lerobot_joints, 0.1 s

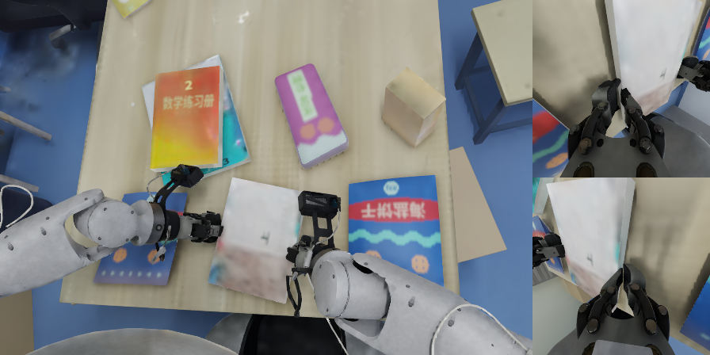R joints -61 -41 14 -114 6 40 11, 259 -48 21, 29 48 -83, 3 -87 -49, 0. L joints 59 -38 -24 -103 0 15 -36, 282 121 24, 9 -54 -84, -18 -84 52, 0. Camera 190 -177 869, 23 23 -94, 10 -97 -22
{"right_j1.pos": -60.9, "right_j2.pos": -41.3, "right_j3.pos": 14.4, "right_j4.pos": -113.9, "right_j5.pos": 6.2, "right_j6.pos": 39.9, "right_j7.pos": 10.8, "right_grip.pos": 0, "left_j1.pos": 59.3, "left_j2.pos": -37.7, "left_j3.pos": -23.7, "left_j4.pos": -102.8, "left_j5.pos": 0.4, "left_j6.pos": 15.3, "left_j7.pos": -36.4, "left_grip.pos": 0}

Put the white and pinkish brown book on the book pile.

{"right_j1.pos": -60.1, "right_j2.pos": -40.1, "right_j3.pos": 15.6, "right_j4.pos": -119.1, "right_j5.pos": 7.3, "right_j6.pos": 42.4, "right_j7.pos": 11.5, "right_grip.pos": 0, "left_j1.pos": 58.8, "left_j2.pos": -35.9, "left_j3.pos": -24.7, "left_j4.pos": -107.9, "left_j5.pos": -1.0, "left_j6.pos": 17.0, "left_j7.pos": -37.5, "left_grip.pos": 0}
